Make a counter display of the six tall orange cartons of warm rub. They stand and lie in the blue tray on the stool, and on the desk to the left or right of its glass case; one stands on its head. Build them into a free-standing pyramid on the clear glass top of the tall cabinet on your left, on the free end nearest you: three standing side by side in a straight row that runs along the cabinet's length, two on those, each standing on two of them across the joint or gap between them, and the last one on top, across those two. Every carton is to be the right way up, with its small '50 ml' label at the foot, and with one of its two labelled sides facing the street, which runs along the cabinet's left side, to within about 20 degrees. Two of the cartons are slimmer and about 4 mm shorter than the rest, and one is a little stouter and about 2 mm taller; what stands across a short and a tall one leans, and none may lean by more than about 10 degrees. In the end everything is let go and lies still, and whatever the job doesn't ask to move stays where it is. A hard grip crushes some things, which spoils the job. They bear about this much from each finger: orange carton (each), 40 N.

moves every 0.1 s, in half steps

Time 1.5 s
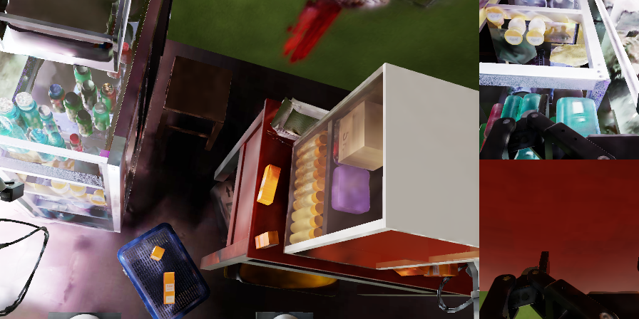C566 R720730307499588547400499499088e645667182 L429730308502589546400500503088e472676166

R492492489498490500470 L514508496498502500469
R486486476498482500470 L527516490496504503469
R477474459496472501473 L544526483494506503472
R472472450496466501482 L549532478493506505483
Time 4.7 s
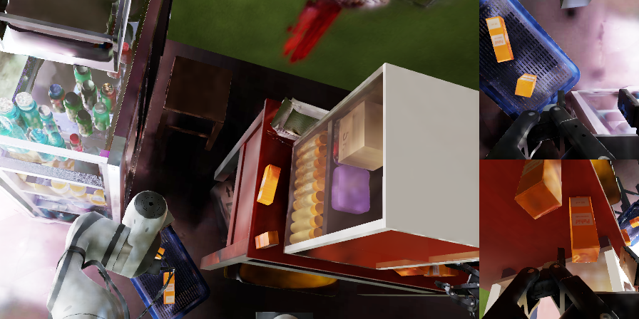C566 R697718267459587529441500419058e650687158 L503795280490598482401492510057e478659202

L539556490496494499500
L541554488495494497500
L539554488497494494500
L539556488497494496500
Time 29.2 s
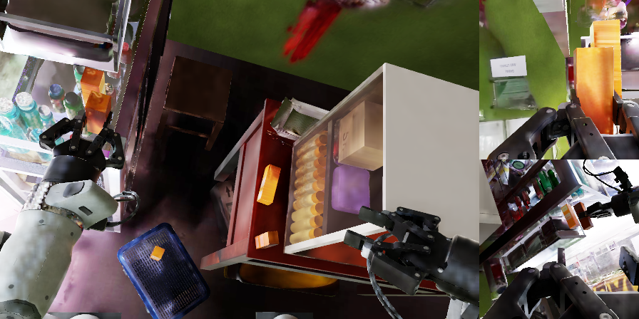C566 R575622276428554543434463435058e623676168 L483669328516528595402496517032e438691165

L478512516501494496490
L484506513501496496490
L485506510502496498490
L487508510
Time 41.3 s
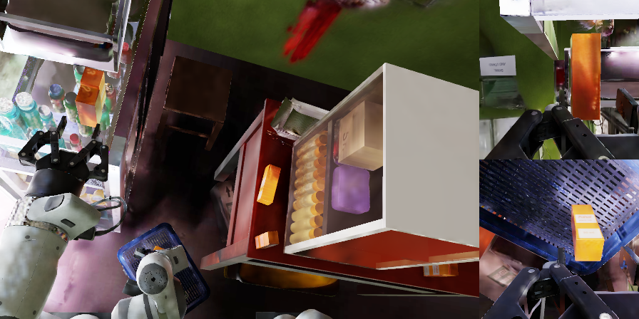C566 R526830280509597524406500534058e573730164 L476673324512527596401500513054e433701162

R500554512
R498556516500502502500
R500548514e479510523
R500540510e481502523
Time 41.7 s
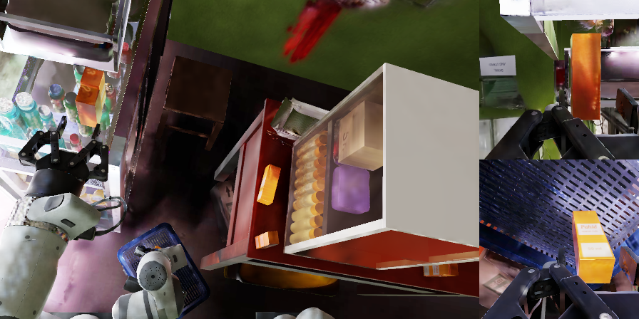C566 R526841282509597524406500535058e570735167 L476673324512527596401500513054e433701162

R499526508500500500487
R499516506500500500487
R499508504500498500460
R500504502500500500460e495492507
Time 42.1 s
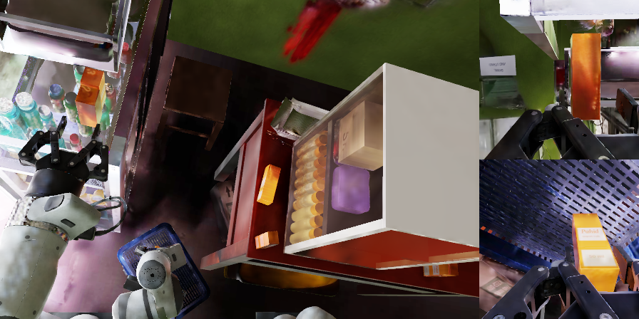C566 R526845283509597524406500535040e568735170 L476673324512527596401500513054e433701162

R498502502500500502460e495486507
R500502502500500500465
R500500500500500500469
R500502500500500500469
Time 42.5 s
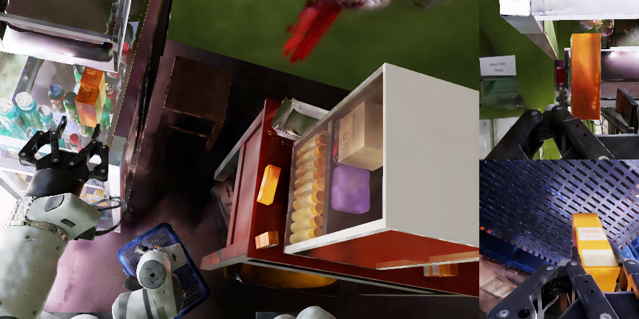C566 R526845283509597524406500535032e567733170 L476673324512527596401500513054e433701162

R500494500500500500469
R500486500
R500468500
R502458500
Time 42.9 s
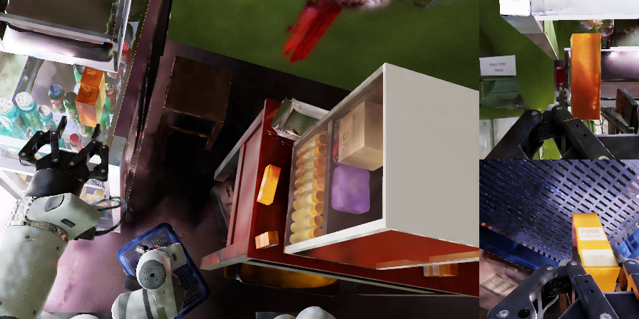C566 R526842284509597525406500535032e568732170 L476673324512527596401500513054e433701162

R504452499
R504452499
R504470499
R502488498
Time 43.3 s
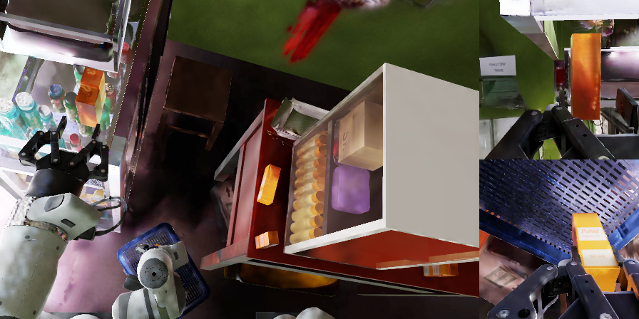C566 R526833283509597524406500535032e570727169 L476673324512527596401500513054e433701162

hold
hold
hold
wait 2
R509490507503494491490 L514506498490502504500
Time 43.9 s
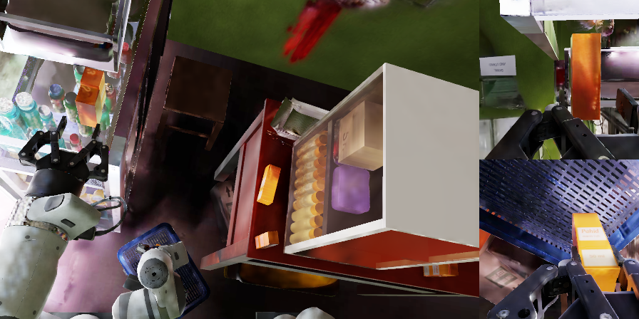C566 R526833284510596525406501534032e570728169 L477673324512528595401500513054e433700163

R516482514505490483490 L530512495483504509500
R528466522508488472490 L553514492474508514500
R531458528509486468490 L561516489470512515500
R535450533511486466490 L563522486468514515500
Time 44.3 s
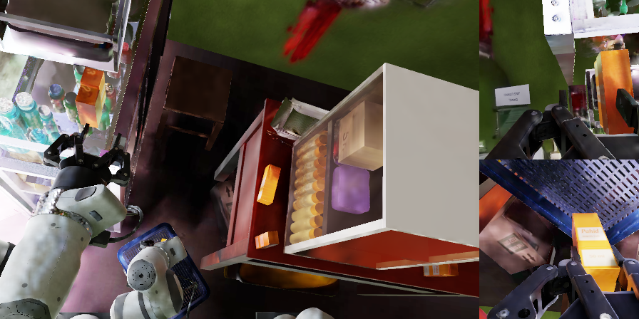C566 R531827288523592531405515527032e570730168 L486677322514543589402494518054e430698167

R533450531511486464490 L556520485468514517500
R533448531511486464490 L555520487468512517500
R531448532511486464490e497502505 L557516489466512517500
R531446534511486464490e493496509 L558516493468516515500
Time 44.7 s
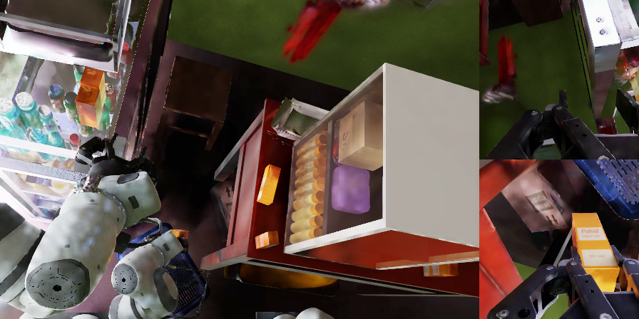C566 R539815296544579543410541518032e570735167 L499683319515566573406487532054e428687179

R530446534509488464490 L556518493468518513500
R527446532507490465490 L556520495467520511500
R529446532508490462490 L556522497467520511500e524448565
R525446529508490460490e492498511 L559522499471522509500e526452563
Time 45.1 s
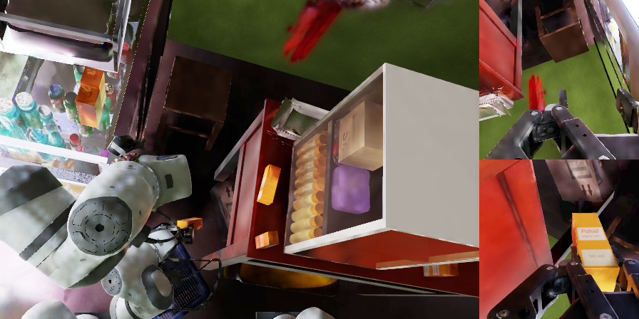C566 R545805302558564550421559515032e568737169 L510687318518581556412488546054e431678191

R522444525506490463490e492486511 L556524497473522508500
R518442524504490463490 L556526495477522508500
R518442524504490463490 L556528495477522510500
R515442520508490460490e497502505 L556530495481522509500
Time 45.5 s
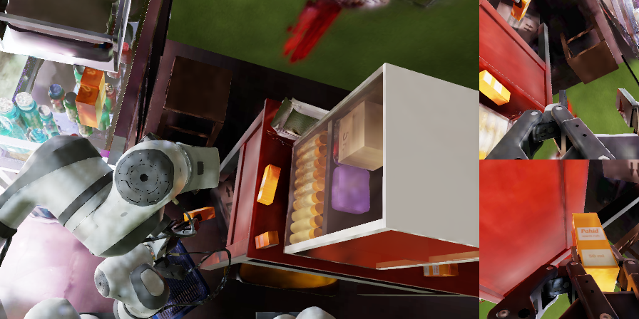C566 R550792308570541559442581513032e567737170 L524695317520591536423492563054e438669204

R513438516508490462490e497490505 L554528496481520509500
R506432515507492465490 L554526496483518511500
R504432514505492465490 L556526495482518513500
R502434512506490463490 L558524497481518511500
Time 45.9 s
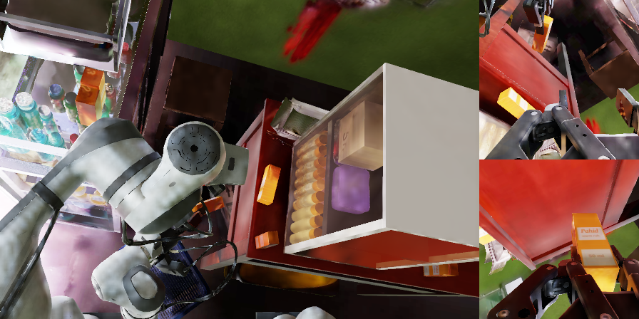C566 R551778311574518565465593514032e567737170 L536701316516596521433495574054e446664214

R499432508506490463490e503488495 L557526499479518509500
R499430506507490465490e503474495 L547522501481516505500
R497430507505492469490 L540520500482514503500
R495432509507492469490 L520508499490508502500
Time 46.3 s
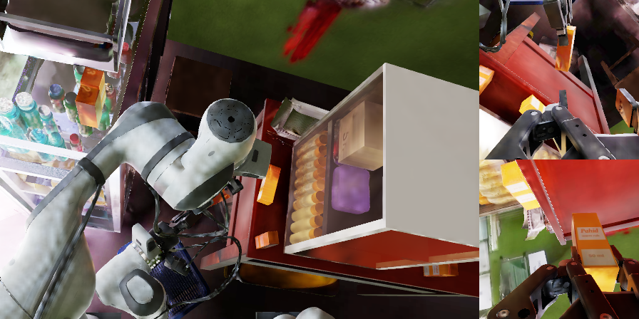C566 R550763313571496570488598518032e568736169 L546706316515599507442503581054e456660222

R493434507509492464490 L504500499
R493434507509494464490e503486495 L498494498
R495430507507494467490e500468500 L496496499
R493432509506496471490 L496498499
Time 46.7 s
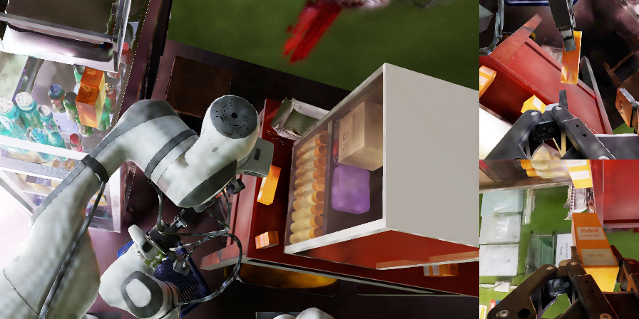C566 R549750314565476572509597524032e569736168 L546706316514599507442503581054e457660223

R495432507507498469490 L496498499
R493436505511498464490
R493438505509498466490e500488502
R497460505503500481490e497458507
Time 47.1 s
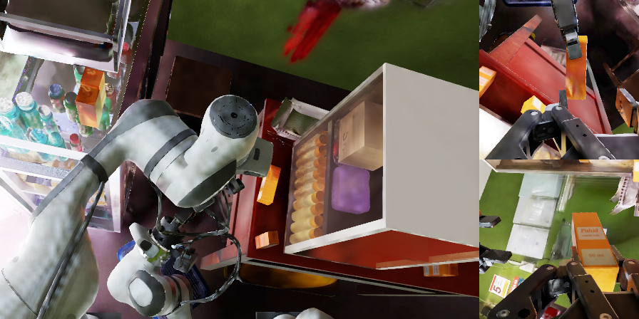C566 R547736314556456570532590531032e570739167 L546706316514599507442503581054e457660222

R497468505502502486490
R493466505505502481490
R492468503507500479490e497496505
R497476505504500485490e499478504
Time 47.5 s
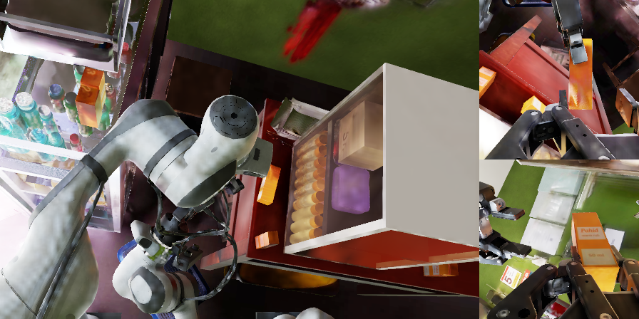C566 R546728315551446567544583534032e569736168 L545706316514599507442503581054e457660223

R498478502500502490490
R499484504501502492490
R498490502502500490490
R498488502502500490490e499482504
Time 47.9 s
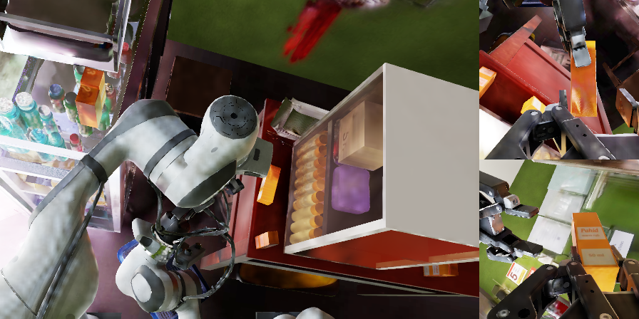C566 R545724315548442566548580535032e569733169 L545706316514599507442503581054e457660223

R498488502501500492490e499474506
R498488502499502494490
R498492502
hold
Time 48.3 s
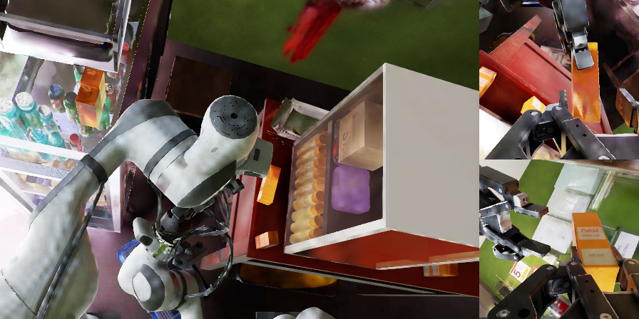C566 R545721315546439565552577535032e569730169 L545706316514599507442503581054e457660223

hold
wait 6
L505518503
L507536505500502502500
L509552507
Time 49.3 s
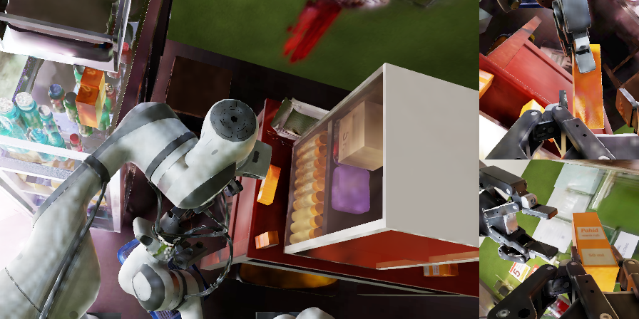C566 R545722315546439565553577535032e569730169 L546711316513599506443502582054e457660223

L509552509
Re499484504 L507544507
Re499482506 L505538505
L503524504502502500491
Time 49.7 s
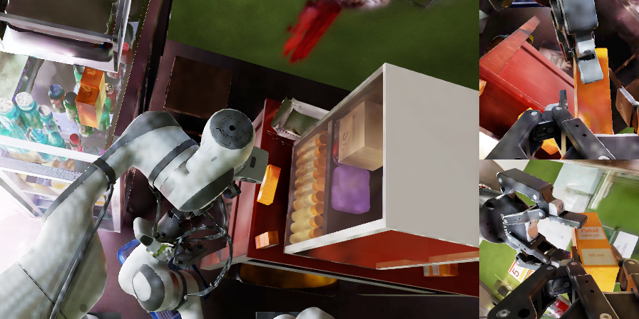C566 R545722315546440565553578535032e569728170 L547719317513599507443502582053e457660223

L503518504502502500491
L501508504500500500460
L500502502500500500460
L500498502500500500460
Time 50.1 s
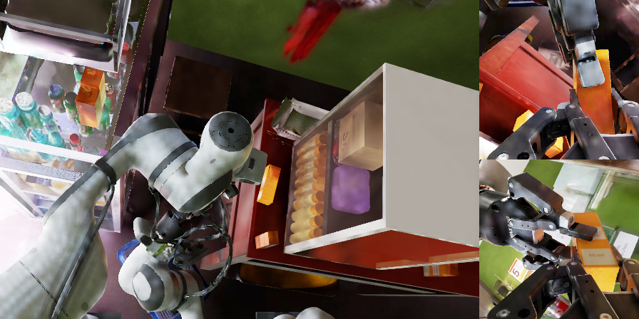C566 R545722315546440565553578535032e569727170 L548721317513599507443502582032e457660223

L500500502500500500468
L500500500500500500469
L500500500500500500469
R498500500502500500525 L500500500500500500469
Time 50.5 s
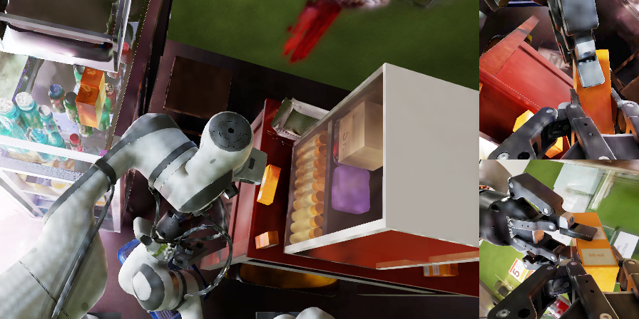C566 R545722315546440565553577535032e568728170 L548721317513599507443502582031e457660223

R498500500502500500525
R498500498500500500525e500490502
R502502500498500500517e502484502
R502502500498500500508
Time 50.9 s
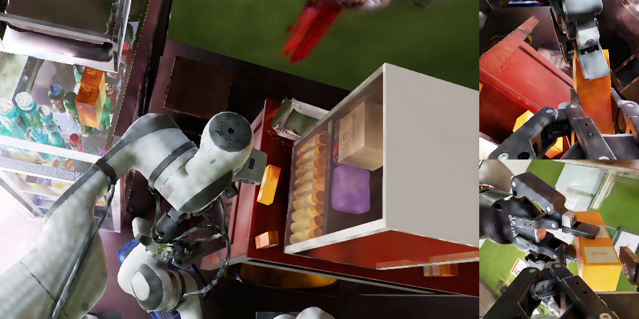C566 R544722315545439565553577536057e568727170 L548721317513599507443502582031e457660223

hold
R499508496
R496512490
R488522476
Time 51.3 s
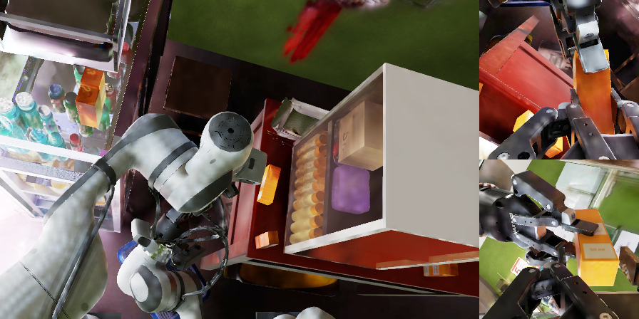C566 R543723314545439565553577536057e568727170 L548721317513599507443502582031e457660223

R483532466
R477538459
R476538461
R488524478 L485486508499496496490
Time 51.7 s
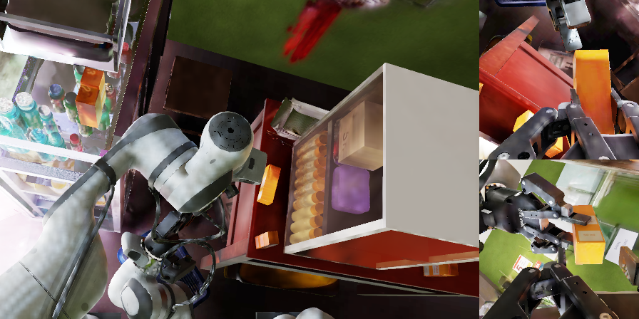C566 R539729307545439565553577536057e570729168 L548721317513599507443502582031e457660223

R499508492 L470474515501490492490
R507500503 L454460517502488486490
R503500504 L452460514504488485490
L453460513505486483490
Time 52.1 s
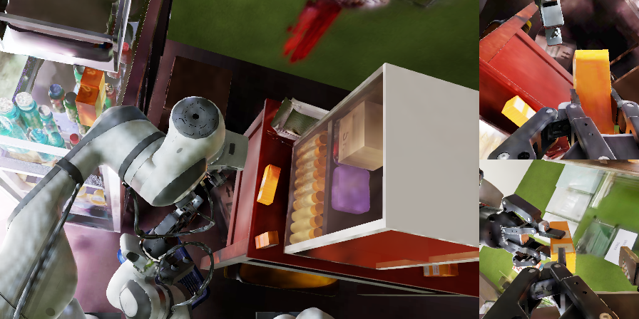C566 R538730306545439565553577536057e570730168 L539712321523597511436506577031e450662219

L456460515507486483490
L457456513511486480490
L458454515515486477490
Re500488502 L459454510517486479490
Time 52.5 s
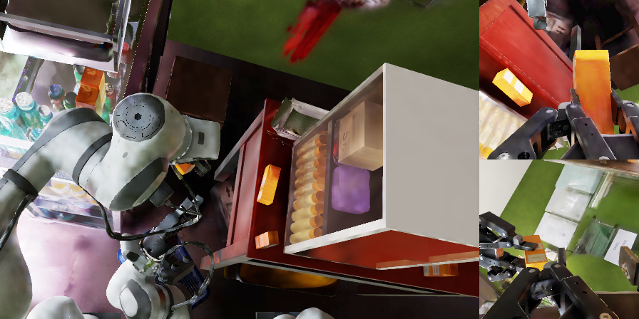C566 R538730306545439565553577535057e570730168 L530702325535591522430510570031e441666212

Re500488502 L459454508517484481490e462526449
L460452506518482483490e471526446
L460454504518482483490
L457456497516482485490
